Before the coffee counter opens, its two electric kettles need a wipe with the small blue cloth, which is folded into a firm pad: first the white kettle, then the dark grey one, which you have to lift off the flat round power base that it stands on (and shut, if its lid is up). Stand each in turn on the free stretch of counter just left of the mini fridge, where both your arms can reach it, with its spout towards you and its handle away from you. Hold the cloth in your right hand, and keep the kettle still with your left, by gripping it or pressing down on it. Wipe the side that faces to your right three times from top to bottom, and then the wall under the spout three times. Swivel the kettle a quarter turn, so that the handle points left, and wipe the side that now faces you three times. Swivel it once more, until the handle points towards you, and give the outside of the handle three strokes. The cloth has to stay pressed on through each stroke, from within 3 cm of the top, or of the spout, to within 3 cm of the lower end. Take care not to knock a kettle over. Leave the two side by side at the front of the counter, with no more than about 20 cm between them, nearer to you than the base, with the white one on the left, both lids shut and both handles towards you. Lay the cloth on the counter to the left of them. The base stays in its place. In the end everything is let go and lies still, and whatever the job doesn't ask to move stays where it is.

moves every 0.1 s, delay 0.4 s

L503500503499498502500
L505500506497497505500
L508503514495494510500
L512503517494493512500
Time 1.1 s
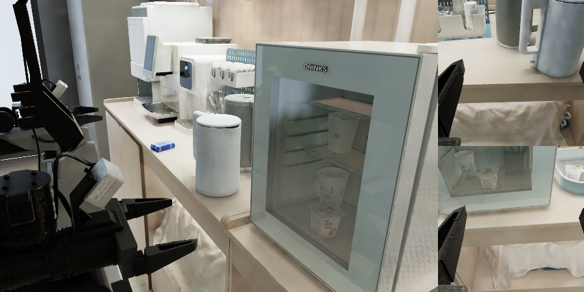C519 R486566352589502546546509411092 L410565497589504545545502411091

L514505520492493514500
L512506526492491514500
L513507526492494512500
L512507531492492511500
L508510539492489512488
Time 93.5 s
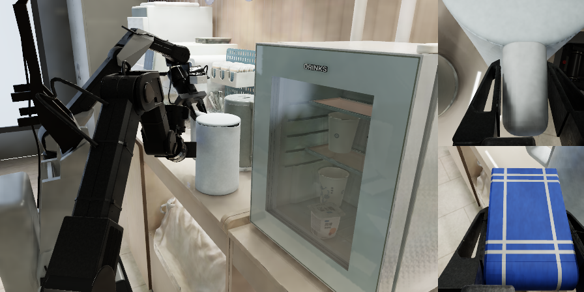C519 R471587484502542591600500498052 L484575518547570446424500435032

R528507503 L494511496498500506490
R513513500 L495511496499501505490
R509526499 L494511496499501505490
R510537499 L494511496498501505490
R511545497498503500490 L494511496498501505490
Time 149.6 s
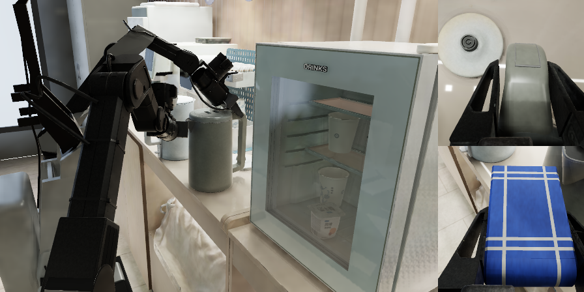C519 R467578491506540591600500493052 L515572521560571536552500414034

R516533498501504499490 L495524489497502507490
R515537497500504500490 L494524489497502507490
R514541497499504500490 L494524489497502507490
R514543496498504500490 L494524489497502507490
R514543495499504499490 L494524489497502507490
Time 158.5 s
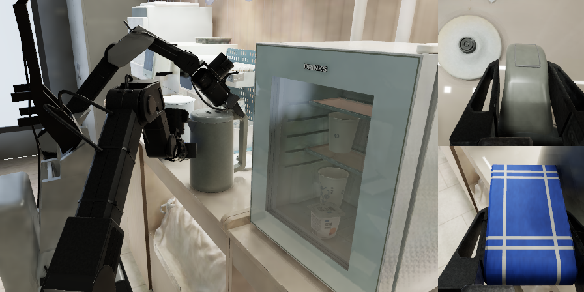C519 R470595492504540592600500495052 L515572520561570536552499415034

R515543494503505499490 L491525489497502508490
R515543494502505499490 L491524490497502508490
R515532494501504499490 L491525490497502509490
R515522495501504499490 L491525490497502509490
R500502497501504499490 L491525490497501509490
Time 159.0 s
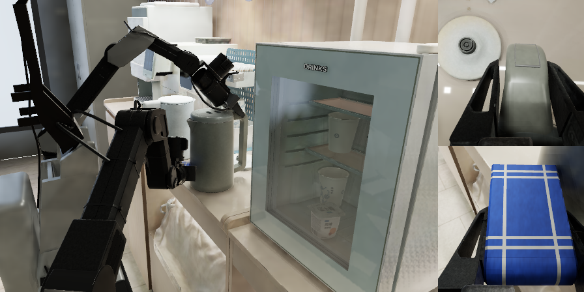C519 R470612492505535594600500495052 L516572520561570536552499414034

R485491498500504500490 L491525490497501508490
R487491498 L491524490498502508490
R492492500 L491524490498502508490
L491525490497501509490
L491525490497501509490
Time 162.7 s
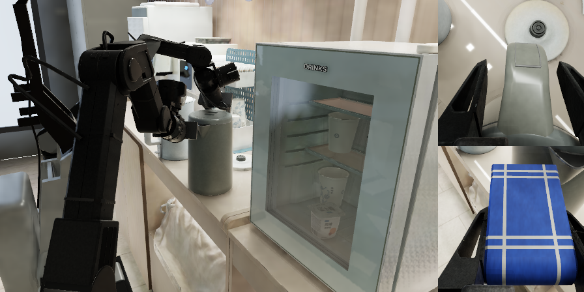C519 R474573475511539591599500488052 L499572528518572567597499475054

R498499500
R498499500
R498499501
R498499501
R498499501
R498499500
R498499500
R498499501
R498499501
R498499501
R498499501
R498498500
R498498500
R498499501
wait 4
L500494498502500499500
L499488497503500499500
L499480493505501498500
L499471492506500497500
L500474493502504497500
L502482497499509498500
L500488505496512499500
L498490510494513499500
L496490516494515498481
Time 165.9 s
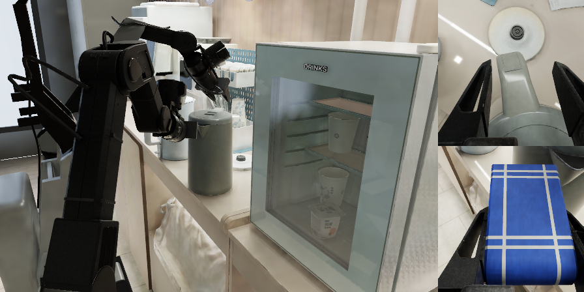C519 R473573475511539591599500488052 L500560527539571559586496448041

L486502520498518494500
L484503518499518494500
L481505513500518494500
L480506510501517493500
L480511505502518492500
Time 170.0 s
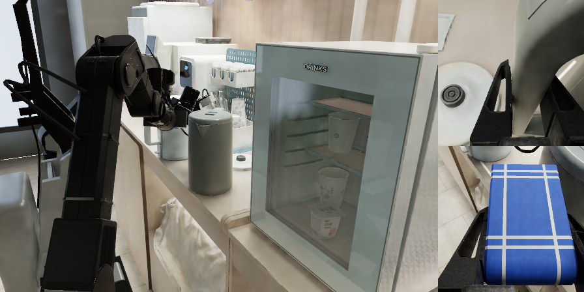C519 R466569483509542590599499490052 L505589529590534473471500404018

L491494507501485498490
L486495506501482499490
L482495503501481499490
L482495502501481498490
L482495501501481498490
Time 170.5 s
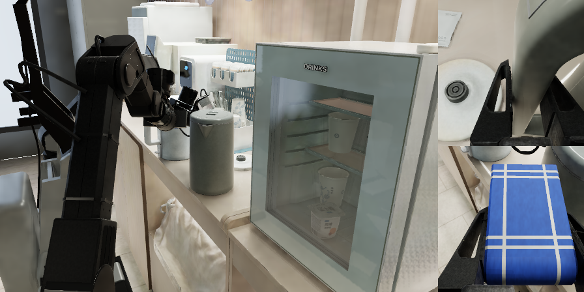C519 R466569483509542590599499490052 L504589531592534480479500402018

L482495499501481499490
L483494496500482499490
L483494495500482498490
L483494494500482498490
L483494494500482498490
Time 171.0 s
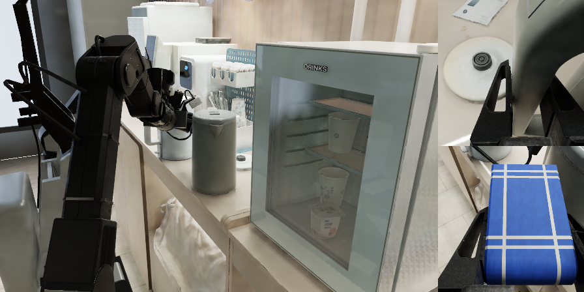C519 R466569483509542590599499490052 L496589534593533514515500401018

L488494492500487498490
L493494493500492498490
L496499494500497500490
L497503495500500502490
L494514494499501506490
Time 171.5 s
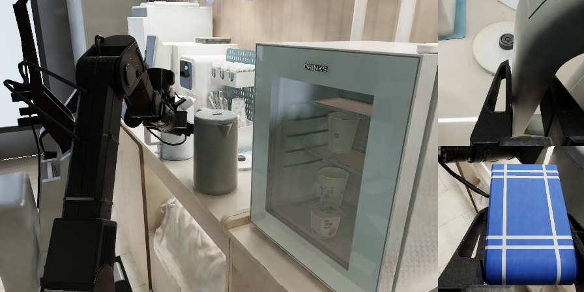C519 R466569483509542590599499490052 L487589532584533543546499411018

L490525492497502510490
L491523492497502509490
L492521493497502509490
L492521493497502509490
L492521493498502508490
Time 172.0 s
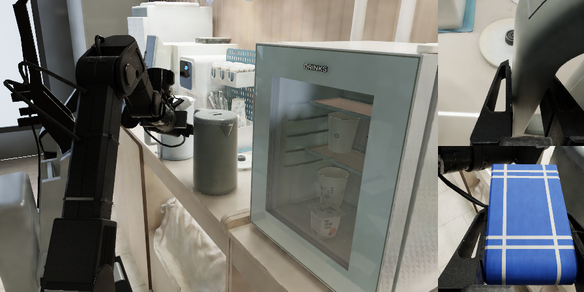C519 R466569483509542590599499490052 L485589531581533548551499414018

L492521493498502508490
L492521493498502508490
L493521493498502508490
L493521494498502508490
R524503506 L493521494498502508490
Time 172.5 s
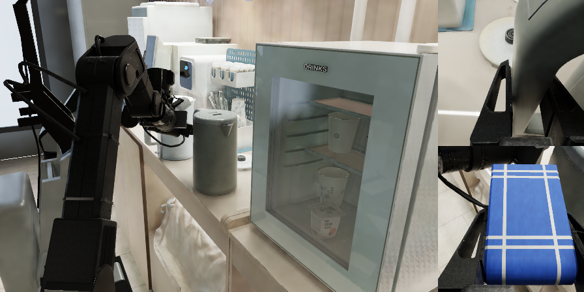C519 R466569483509542590599499490052 L485589531581534548551500414018

R548505512 L493521493498502508490
R543510508 L493521494498502508490
R522513502 L493521494498502508490
R509524499 L493521493498502508490
R509534499 L493521493497501508490
R510544497 L493521493497501508490
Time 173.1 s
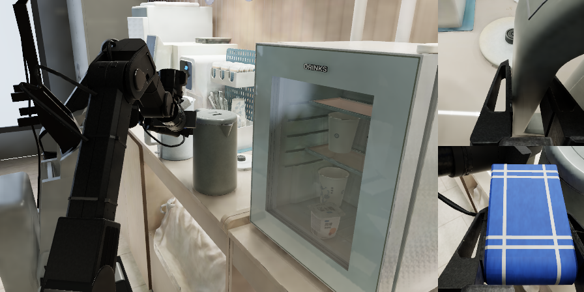C519 R473570486507542591600500493052 L485589531581534548551499414018

R510547496498503500490 L493521493498502508490
R510542497 L493521494498502508490
R511539497 L493521494498502508490
R511539497 L493521493497502508490
R510540497 L493521494498502508490
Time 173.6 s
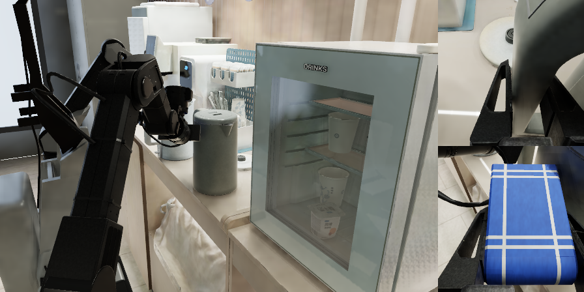C519 R474581487506541591600500494052 L485589531581534548551500414018

R510540496500503499490 L493521494498502508490
R510540496 L493521493497502508490
R510540496502503499490 L493521493497502508490
R510540497504503499490 L493521493498502508490
R510541496504503499490 L493521493498502508490
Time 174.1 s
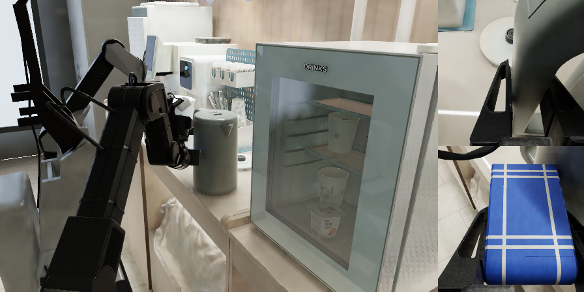C519 R473599487506541591600500494052 L485589531581534548551500414018

R510542495504503500490 L493521493498502508490
R510530496503503500490 L493521493498502508490
R510520497502503500490 L493521493497502508490
R495501499 L493521493497502508490
R480486501502502499490 L493521493498502508490
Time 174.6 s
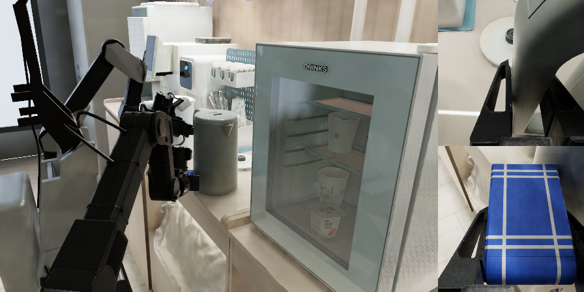C519 R473616486506535593600499494052 L485589531581534548551500414018

R482460500498501499490 L493521493498502508490
R486437500495499501490 L493521493497502508490
R497415502497500501490 L493521493497502508490
R503408502499500500490 L493521493498502508490
R505413502 L493521493498502508490
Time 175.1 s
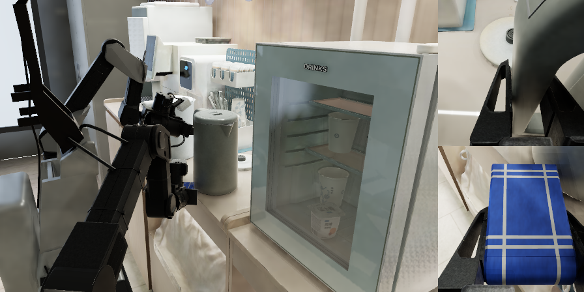C519 R471623484510537592599499490052 L485589531581534548551500414018

R506418502 L493521493497502508490
R507439502 L493521493497502508490
R507458503 L493521493498502508490
R520482503 L493521493498502508490
R532497503 L493521493497502508490
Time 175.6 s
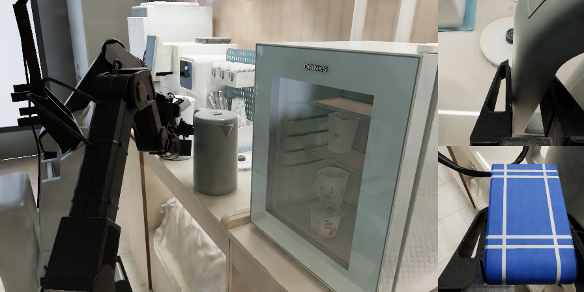C519 R469586485509543590599500490052 L485589531581534548551500414018

R527507501 L493521493497502508490
R513513500 L493521493498502508490
R510526499499503500490 L493521493498502508490
R510535498499503500490 L493521493498502508490
R510545497497503499490 L493521493498502508490
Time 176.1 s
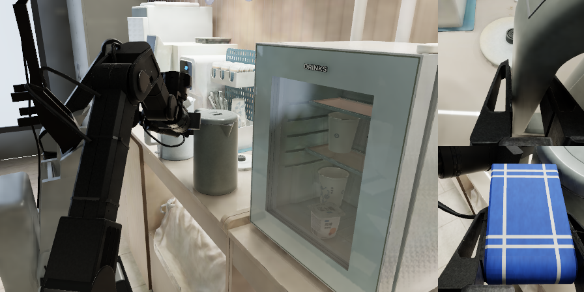C519 R474571486507541591600500492052 L485589531581534548551500414018

R511545496498504499490 L493521493497502508490
R511540497499503499490 L493521493497502508490
R511539496499503500490 L492521493497502508490
R511539496499503500490 L493521493498502508490
R511539496499504500490 L493521493498502508490
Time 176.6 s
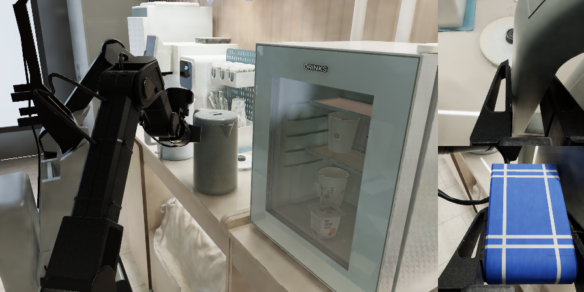C519 R474582487506541591600500494052 L485589531581534548551500414018

R510539496500504499490 L493521493497502508490
R510539496501503499490 L493521493497502508490
R511540496502503500490 L493521493498502508490
R510541496503503500490 L493521493498502508490
R510540496504503499490 L492521493497502508490
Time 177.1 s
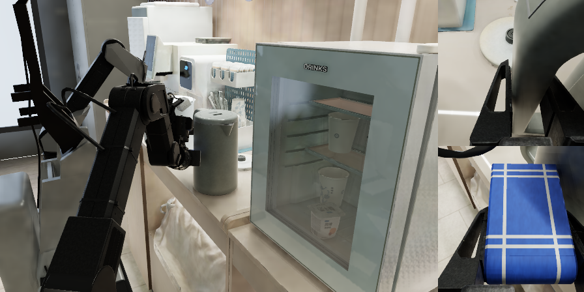C519 R473599487506541591600500494052 L485589531581534548551500414018

R510541496504504499490 L493521493497502508490
R510530496503504499490 L493521493498502508490
R510520496501503500490 L493521493498502508490
R509506498 L493521493497502508490
R508497500503502500490 L493521493497502508490
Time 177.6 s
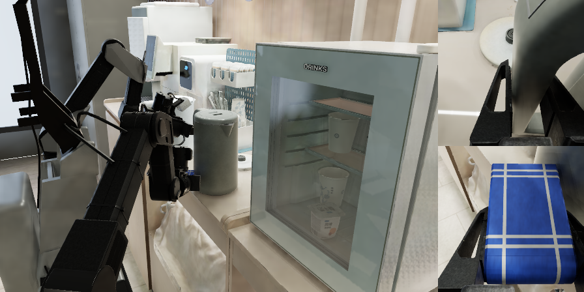C519 R473616487506535593600500494052 L485589531581534548551500414018

R508495501503502499490 L493521493498502508490
R508496501 L493521493498502508490
R508496501 L493521493497502508490
R508495501 L493521493497502508490
R508495500 L492521493498502508490
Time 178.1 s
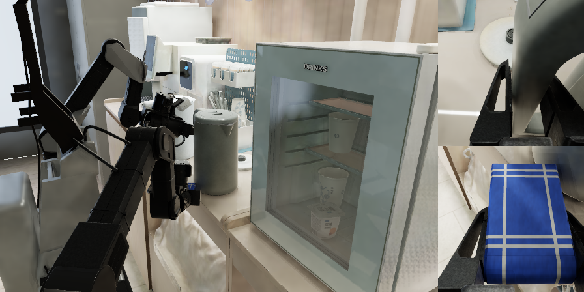C519 R474625485507535593600500492052 L485589531581534548551500414018

R508495500 L493521493498502508490
R508496501 L493521493497502508490
R508496501 L493521493497502508490
R508495500 L492521493498502508490
R508495500 L493521493498502508490
R508495501 L493521493497502508490
R508496501 L493521493497502508490
R508495501 L493521493498502508490
R508495500 L493521493498502508490
R508495500 L493521493497502508490
R508495501 L493521493497502508490
R508495501 L493521493498502508490
R508495501 L493521493498502508490
R508495500 L493521493497502508490
R508496500 L493521493497502508490
R494490500 L493521493498502508490
R480485500501502500490 L493521493498502508490
R479460500497500501490 L493521493497502508490
R483439500493498501490 L493521493497502508490
R493417501495499501490 L493521493498502508490
R498409502498499500490 L493521493498502508490
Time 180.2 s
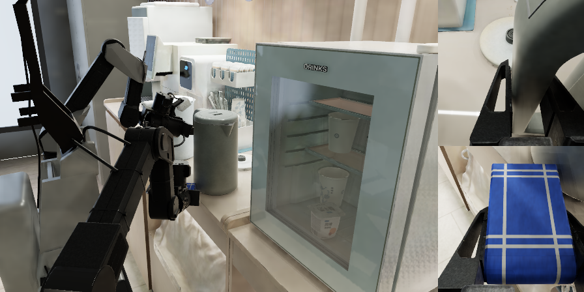C519 R474624485510535593599499490052 L485589531581534548551500414018

R501415501 L493521493497502508490
R503420501 L493521493497502508490
R504441502 L493521493498502508490
R504460502 L493521493498502508490
R518484503 L493521493497502508490
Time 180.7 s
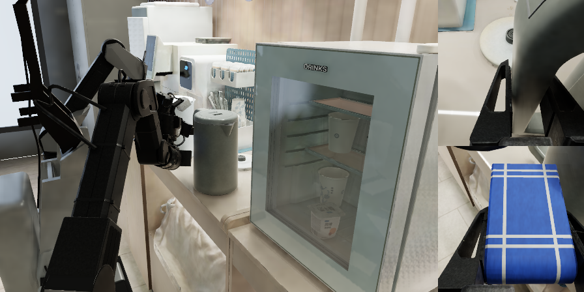C519 R469593485509543590599499490052 L485589531581534548551500414018

R531499503 L493521493497502508490
R526509501 L493521493498502508490
R511515499 L493521493498502508490
R510528498499503500490 L493521493498502508490
R510538498499503500490 L493521493498502508490
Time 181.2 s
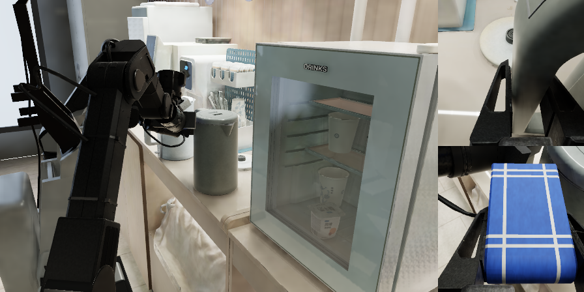C519 R473570486508541591600500491052 L485589531581534548551500414018

R510547496497503500490 L493521493498502508490
R511550495496504501490 L493521493497502508490
R511545495497504500490 L493521493497502508490
R511542496498504500490 L493521493498502508490
R511542495498504500490 L493521493498502508490
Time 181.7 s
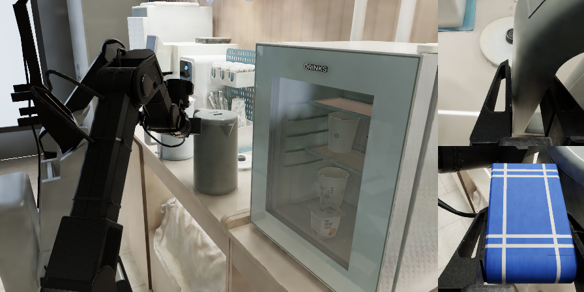C519 R474577487505539592600499495052 L485589531581534548551500414018

R511543495498504500490 L493521493497502508490
R511544495499503500490 L493521494497502508490
R511544495499503500490 L492521493498502508490
R511544494500504500490 L492521493498502508490
R511542494502504499490 L492521493497502508490
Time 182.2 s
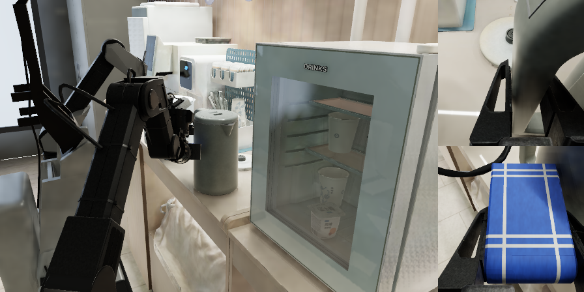C519 R474594487505540591600500494052 L485589531581534548551500414018

R511544494503504499490 L493521493498502508490
R510546494502504500490 L493521493498502508490
R510535494501503500490 L493521493497502508490
R511523495500503500490 L493521493497502508490
R495503497 L493521493498502508490
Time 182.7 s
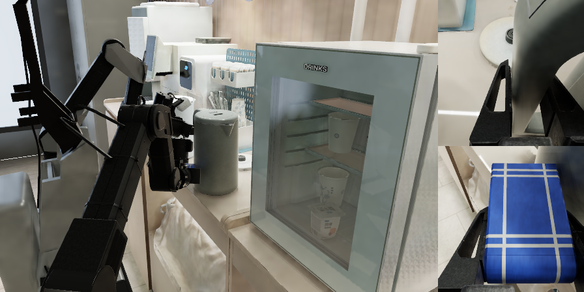C519 R473611487505536593600499494052 L485589531581534548551500414019

R478489499 L493521493498502508490
R480488500 L493521493497502508490
R486491501 L493521493497502508490
R496496500 L493521493498502508490
L493521493498502508490
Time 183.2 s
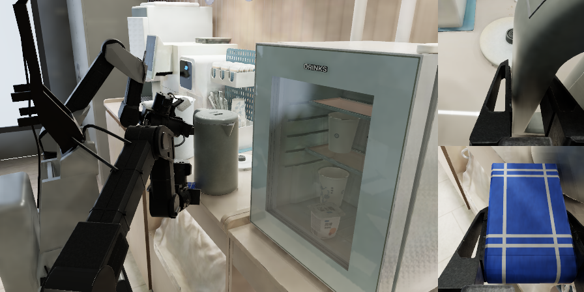C519 R474624485510536593599499490052 L485589531581534548551500414019

R499498500 L493521493498502508490
R499498500 L493521493497502508490
R499498500 L493521493497502508490
R499498500 L493521493498502508490
R499498500 L493521493498502508490
R499498500 L493521493497502508490
L493521493497502508490
L492521493498502508490
L497509496499501503490
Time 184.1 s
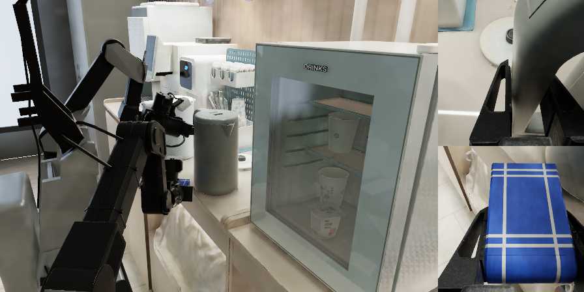C519 R469622485509535593600499491052 L485589531581534548551500414019

L502497499500501499490
L500494499500497498490
L499491499501493496490
L493493496501489497490
L489495493500486498490
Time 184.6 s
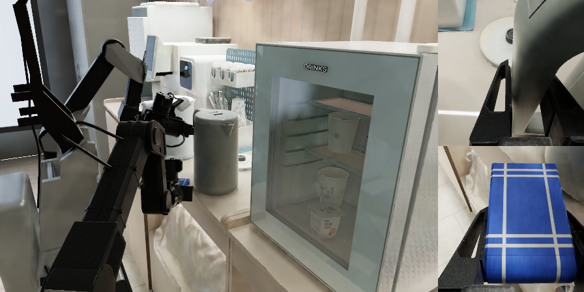C519 R469621485509535593600499491052 L485589531581534548551500414019

L488496490500486499490
L488496489500486499490
L487496489500486498490
L488496488500486498490
L492496489499489499490
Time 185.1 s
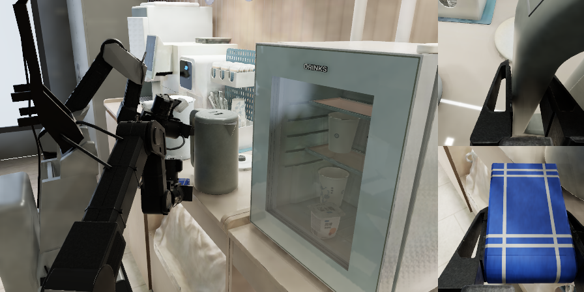C519 R469621485509535593600499491052 L481589530571533562566499425018

L497496489499494499490
L500499491499499500490
L501502493500501501490
L502502495500502501518
L502501495500502501518
